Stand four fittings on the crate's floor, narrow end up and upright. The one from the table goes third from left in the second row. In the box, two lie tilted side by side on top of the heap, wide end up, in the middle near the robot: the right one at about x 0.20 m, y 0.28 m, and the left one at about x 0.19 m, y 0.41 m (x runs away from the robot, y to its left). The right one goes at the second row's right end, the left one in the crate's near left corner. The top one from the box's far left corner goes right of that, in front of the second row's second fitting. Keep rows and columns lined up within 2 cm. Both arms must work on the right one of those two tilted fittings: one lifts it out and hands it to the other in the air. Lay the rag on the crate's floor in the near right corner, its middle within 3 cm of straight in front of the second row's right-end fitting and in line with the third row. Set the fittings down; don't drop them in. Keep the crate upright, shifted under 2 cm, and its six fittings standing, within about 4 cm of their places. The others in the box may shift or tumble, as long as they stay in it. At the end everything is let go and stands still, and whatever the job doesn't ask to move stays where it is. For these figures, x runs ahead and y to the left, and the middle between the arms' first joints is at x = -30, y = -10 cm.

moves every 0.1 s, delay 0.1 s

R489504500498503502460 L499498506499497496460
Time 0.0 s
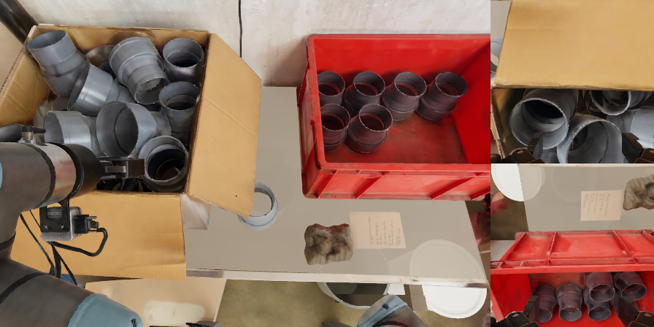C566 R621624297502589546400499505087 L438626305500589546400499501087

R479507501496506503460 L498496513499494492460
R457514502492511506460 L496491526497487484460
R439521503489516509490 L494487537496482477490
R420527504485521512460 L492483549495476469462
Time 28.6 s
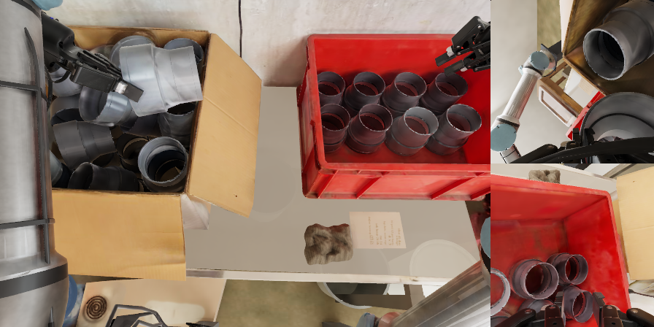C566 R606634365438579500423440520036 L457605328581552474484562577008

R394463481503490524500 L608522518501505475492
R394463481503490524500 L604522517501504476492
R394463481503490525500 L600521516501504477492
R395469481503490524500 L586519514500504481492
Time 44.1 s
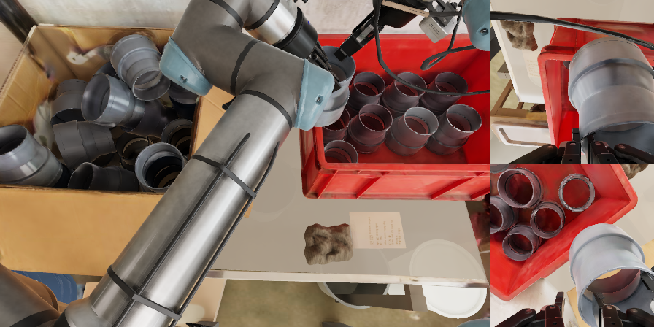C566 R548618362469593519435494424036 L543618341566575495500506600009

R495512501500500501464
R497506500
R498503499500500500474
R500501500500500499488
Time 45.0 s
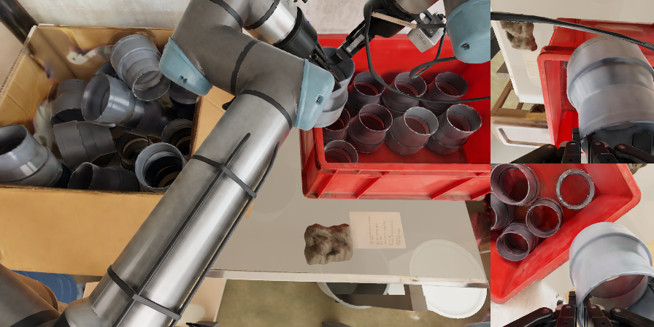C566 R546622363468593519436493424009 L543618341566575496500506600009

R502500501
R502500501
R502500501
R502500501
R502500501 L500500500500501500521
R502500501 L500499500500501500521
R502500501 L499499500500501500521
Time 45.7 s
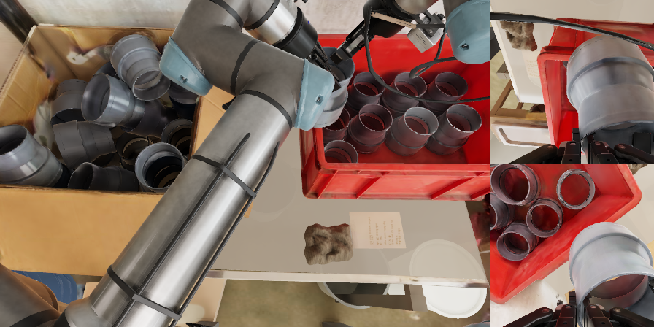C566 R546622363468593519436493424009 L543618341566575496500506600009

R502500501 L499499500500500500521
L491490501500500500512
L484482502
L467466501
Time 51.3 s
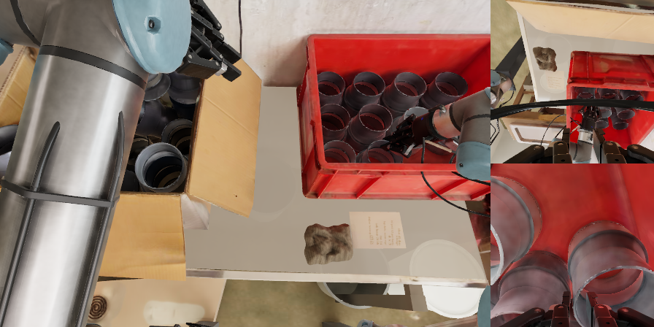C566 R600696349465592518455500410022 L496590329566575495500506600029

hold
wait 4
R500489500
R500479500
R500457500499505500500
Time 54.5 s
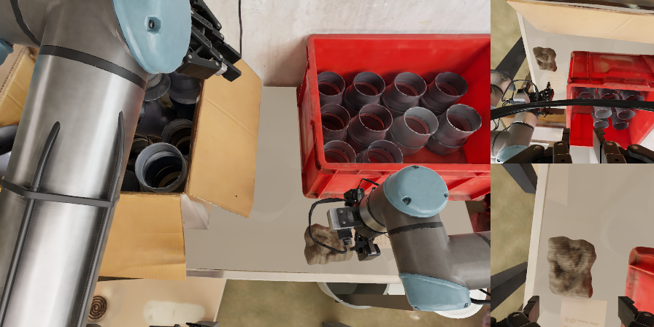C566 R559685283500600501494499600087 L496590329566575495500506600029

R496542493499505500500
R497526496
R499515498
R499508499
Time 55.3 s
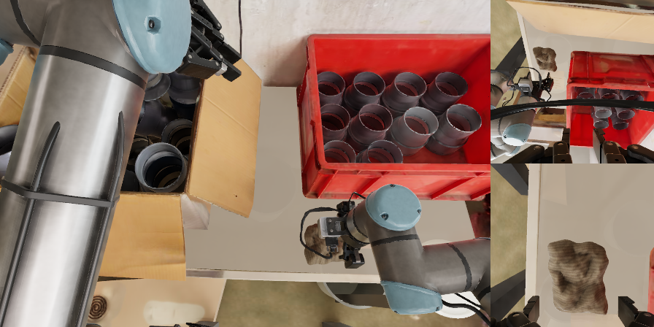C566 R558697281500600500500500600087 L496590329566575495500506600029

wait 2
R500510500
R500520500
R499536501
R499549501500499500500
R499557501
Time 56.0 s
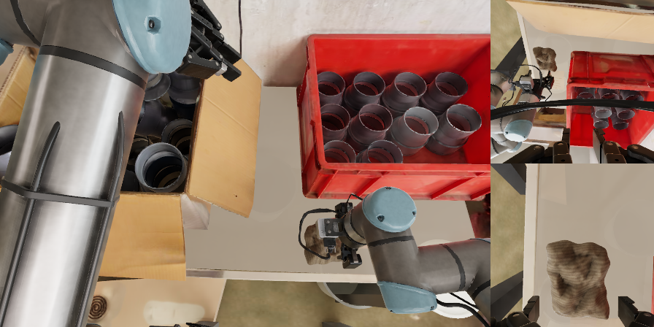C566 R558702281500600500500500600087 L496590329566575495500506600029

R499562501
R499555501
R500547500
R500532500500499500460
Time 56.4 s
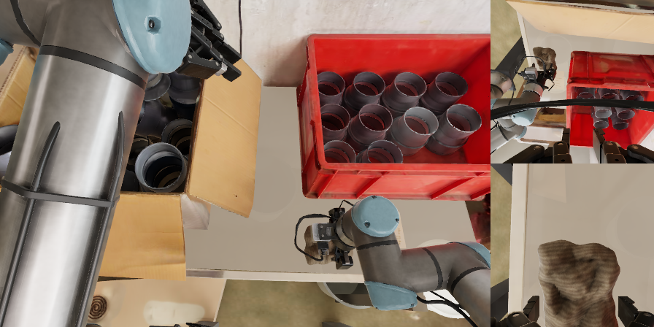C566 R557716281500600500499500600087 L496590329566575495500506600029

R500520500500499500460
R500511500500499500460
R500505500
R500501499500500500460
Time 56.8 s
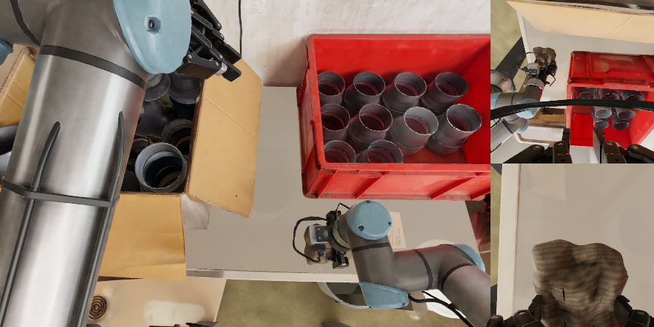C566 R557722282500600500499500600079 L496590329566575495500506600029

R500498499500500500460
R500495499500500500460
R501493499500500500460
R501491499499500500460
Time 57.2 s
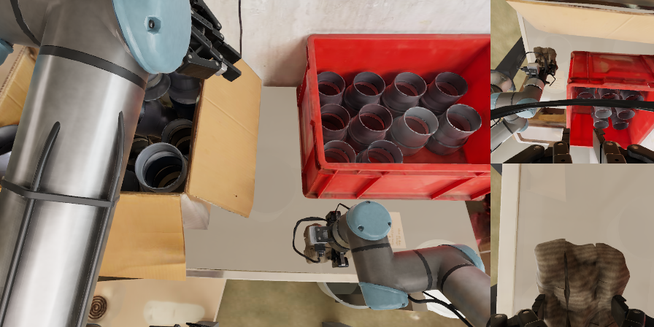C566 R557721282500600501499499600073 L496590329566575495500506600029

R501491499499500500460
R501491499499500500460
R500490501500500500460
R500492502500500500460
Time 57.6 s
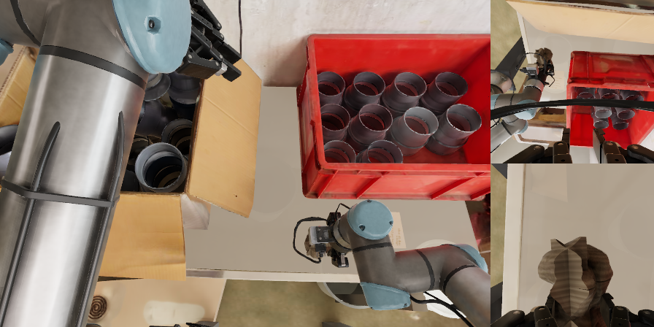C566 R557720281500600499499501600049 L496590329566575495500506600029

R501494502501500500460
R501496502501500500465
R501497502501500500464
R501498501500500500464
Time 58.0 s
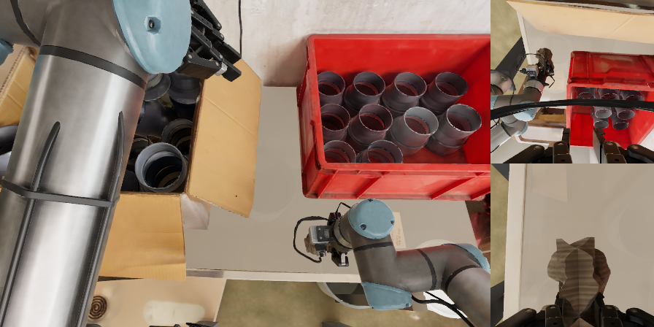C566 R557719281500600500499500600035 L496590329566575495500506600029

R501498501
hold
hold
hold
hold
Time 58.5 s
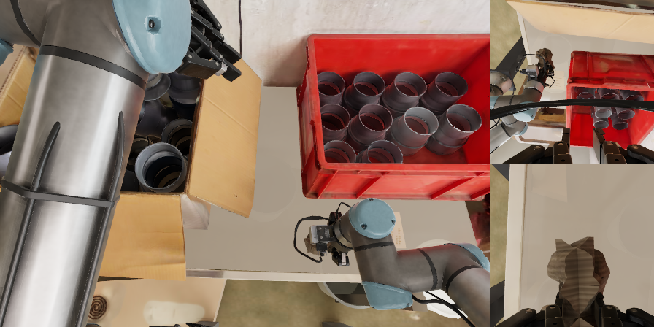C566 R557718281500600500499500600035 L496590329566575495500506600029

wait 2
R499490500
R499479500
R499459500
R500443500500499500490
R500424499499497500490
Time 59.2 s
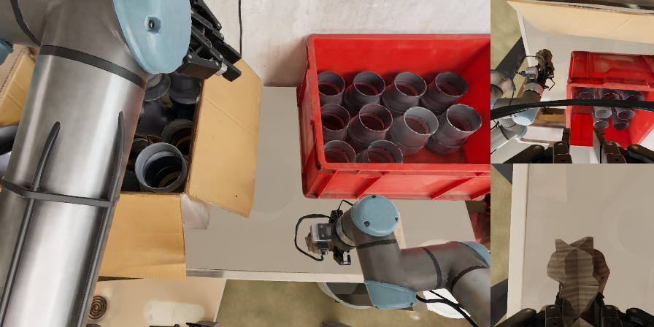C566 R557713282500600500499500600035 L496590329566575495500506600029

R500409499499495499490
R500398498498494499490
R500391498498493499490
R502387498497492499490
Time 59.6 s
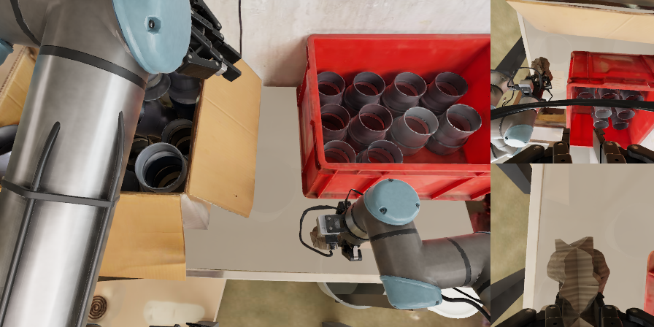C566 R557693282500600499495501600035 L496590329566575495500506600029

R504385499497492499490
R515388506497491499490
R526392513497491498490
R545407525496490498490
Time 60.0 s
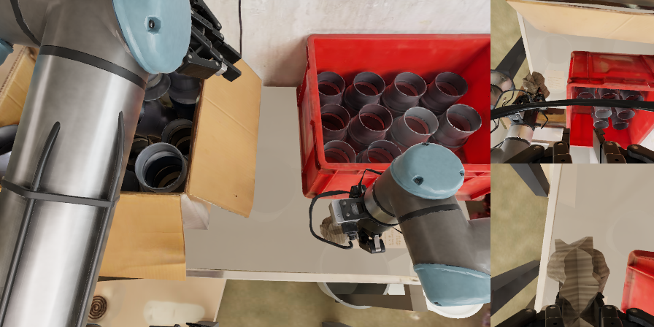C566 R559666283501600496489504599035 L496590329566575495500506600029

R561420535496490498490
R576444544496490498490
R586462550496491499490
R593479554496491499490
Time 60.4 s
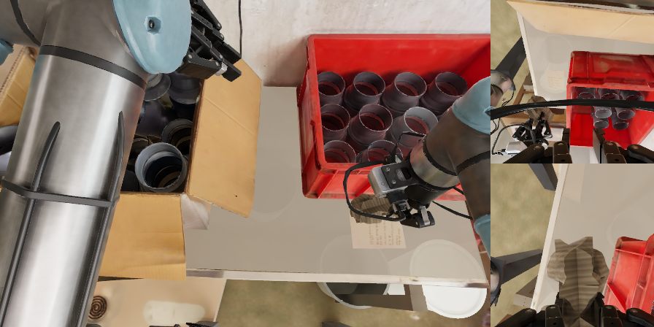C566 R572645290503600494481507598035 L496590329566575495500506600029

R597490557496492499490
R599497558497492499490
R600501559497492499490
R601503560497492499490
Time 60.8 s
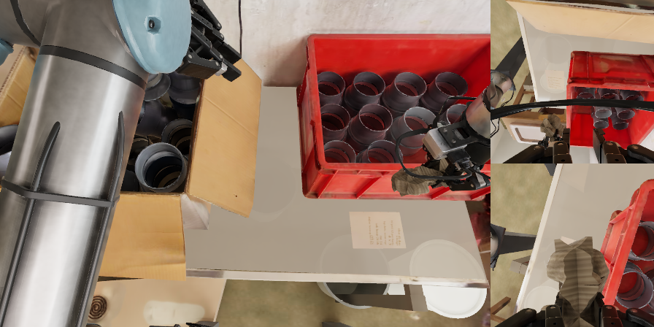C566 R594641304505599491474510596035 L496590329566575495500506600029

R601504560497492499490
R601504560497492499490
R601504560497492499490
R599509559497492499490
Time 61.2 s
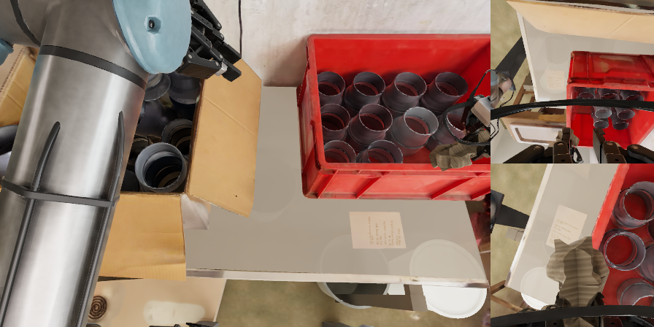C566 R618642319506599489467512594035 L496590329566575495500506600029

R598513558497493499490
R587530549497494499490
R576545541497495499490
R557567527498496499490
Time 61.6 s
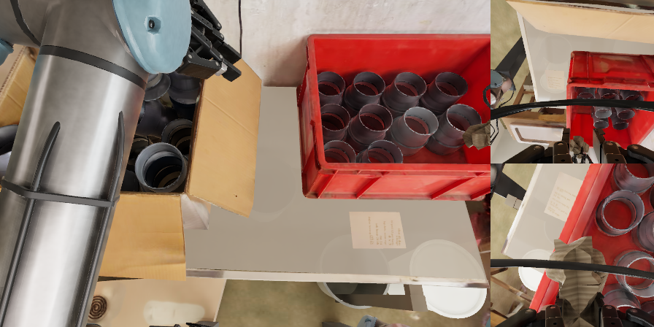C566 R641645332508599487462515591035 L496590329566575495500506600029

R540585516499497499490
R526588507
R516586501
R509569499
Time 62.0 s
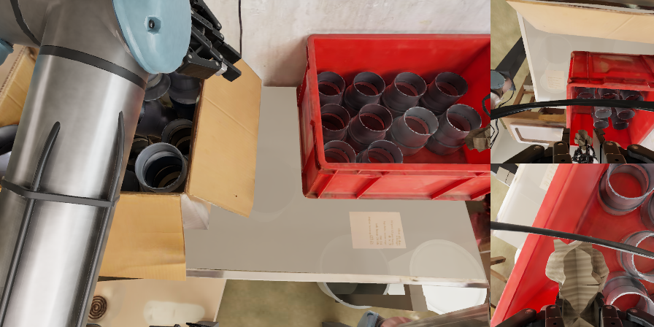C566 R652662337509599487460516590035 L496590329566575495500506600029

R505553498
R503535498
R501522498
R500513499
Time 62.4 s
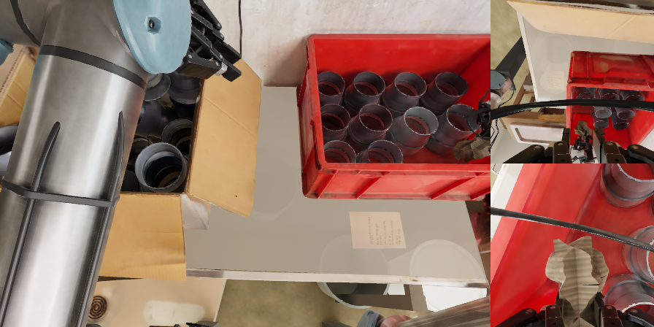C566 R654675337509599487459516590035 L496590329566575495500506600029

R500508499
R500505499
R500504499
R500503499
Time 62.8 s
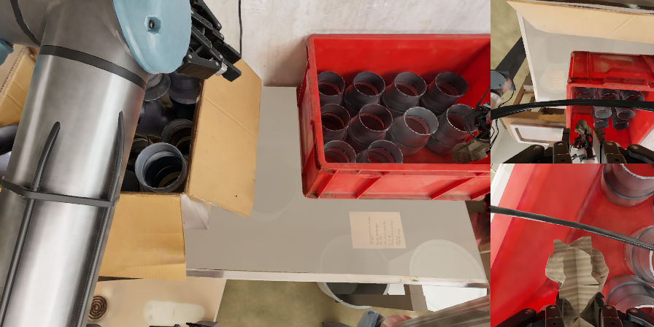C566 R654677337509599487459516590035 L496590329566575495500506600029

hold
hold
hold
hold
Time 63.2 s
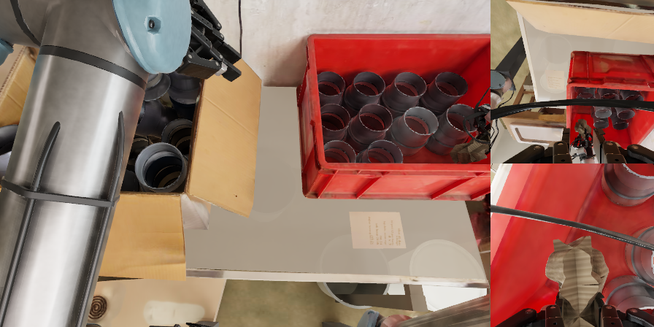C566 R654678337509599486459516590035 L496590329566575495500506600029

hold
hold
hold
hold
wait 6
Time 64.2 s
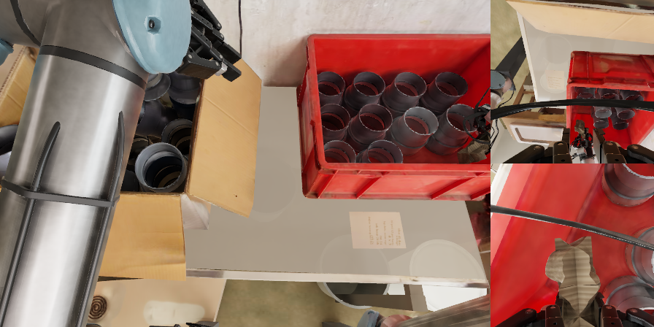C566 R654678337509599486459516590035 L496590329566575495500506600029

hold
hold
hold
hold
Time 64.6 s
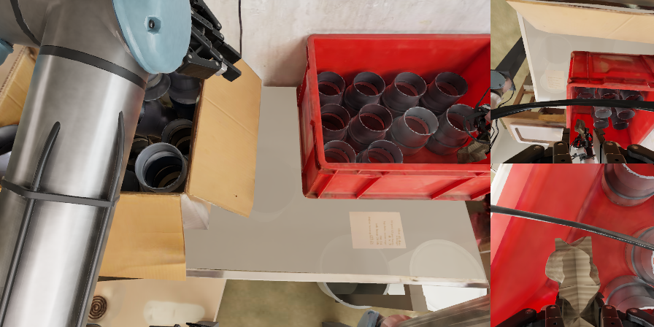C566 R654678337509599486459516590035 L496590329566575495500506600029

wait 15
R501510500
R501520499
R502535498
R503548497
R503556497
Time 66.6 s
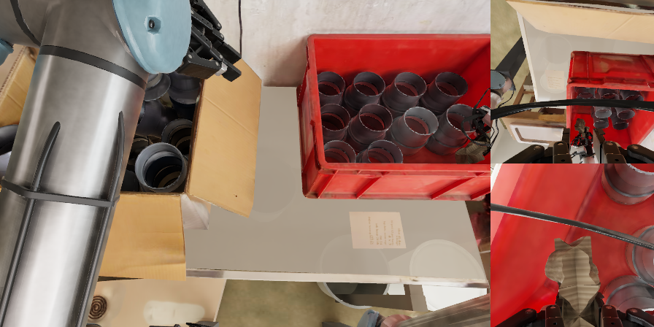C566 R655681337509599487459516590035 L496590329566575495500506600029

R504561496
R504563496
R504564496
R504561496
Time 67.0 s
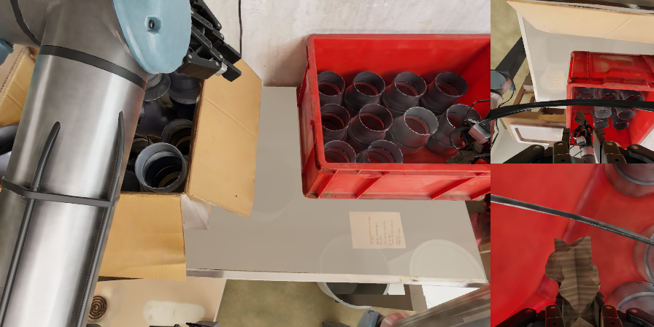C566 R656695336509599487459516590035 L496590329566575495500506600029

R503559496
R503551496
R502544496
R502536497
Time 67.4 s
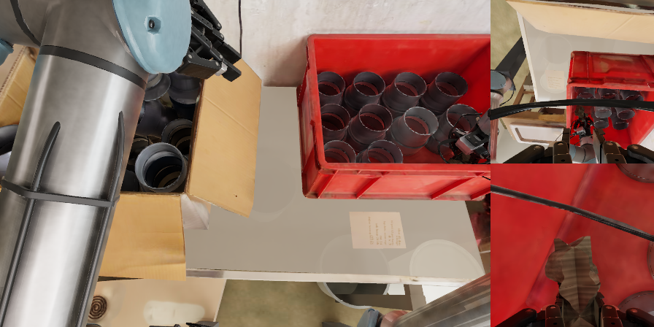C566 R656708336509599487459516590035 L496590329566575495500506600029

R501530497
R499525495498500501521
R497522494498500502520
R497518494498500502520
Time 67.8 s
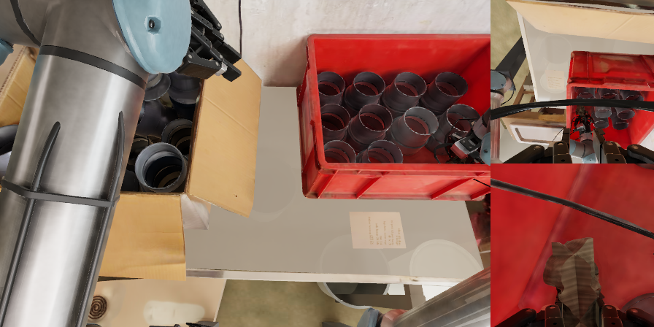C566 R658713336510599488460515590035 L496590329566575495500506600029

R497516495498500501520
R497514495498500501520
R499507499499500500506
R499505499
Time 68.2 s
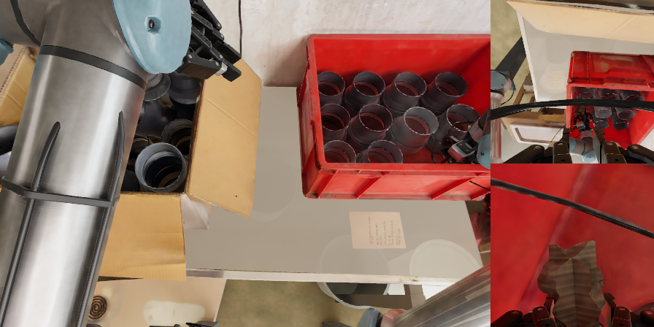C566 R657716335509599487459516590055 L496590329566575495500506600029

R499504499
R499503499
R499502499
hold
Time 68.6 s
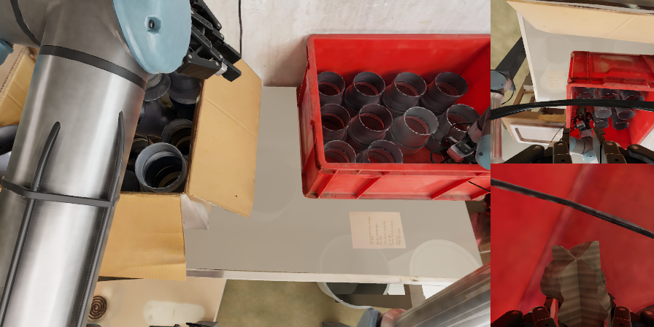C566 R657717335509599486460517590055 L496590329566575495500506600029

hold
hold
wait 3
R500489501
R499479502
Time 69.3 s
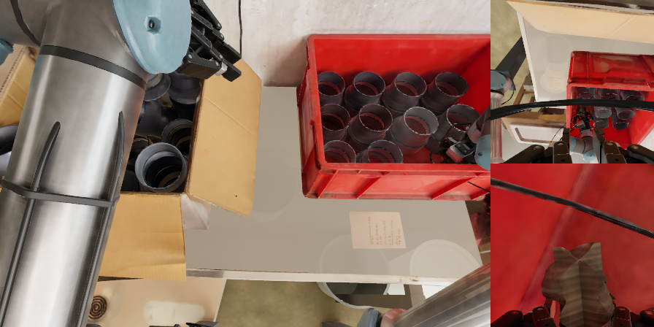C566 R657718335509599486459517590055 L496590329566575495500506600029

R498461503
R497446504
R496435505
R496428505
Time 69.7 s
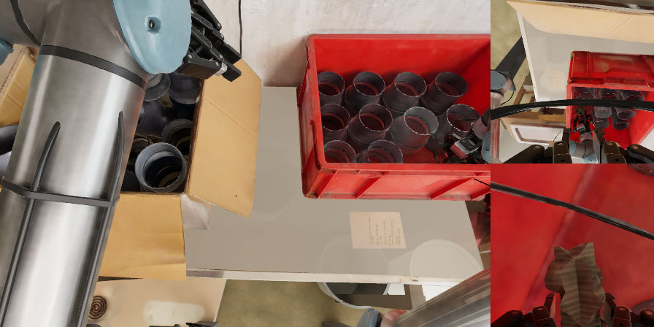C566 R656711335509599485459517590055 L496590329566575495500506600029

R495420505
R495414505
R493406506
R491400508501499500500
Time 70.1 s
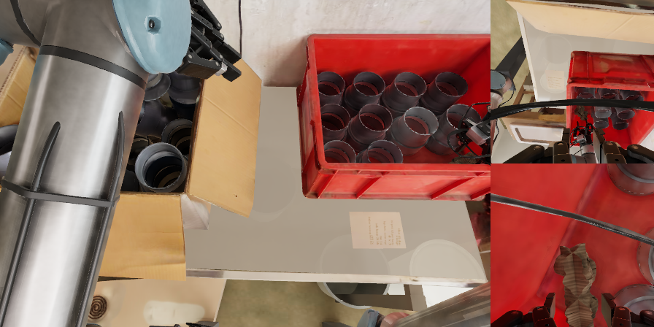C566 R655693336509599485459517590055 L496590329566575495500506600029

R486397513501496500500
R481396518501494500500
R474400524501491500500
R469404530501488500500
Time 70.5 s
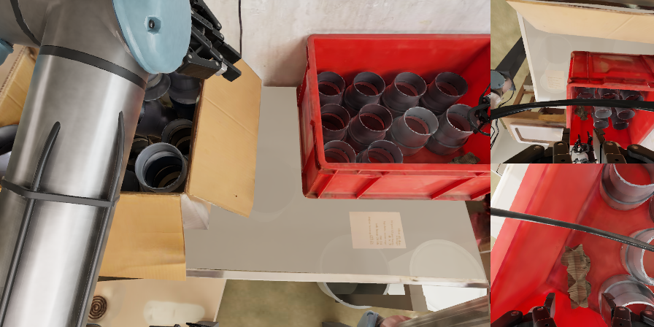C566 R653669339509599486457517589055 L496590329566575495500506600029

R468417531500487500500
R468429531500486500500
R474448526500489500500
R480462520500491500500
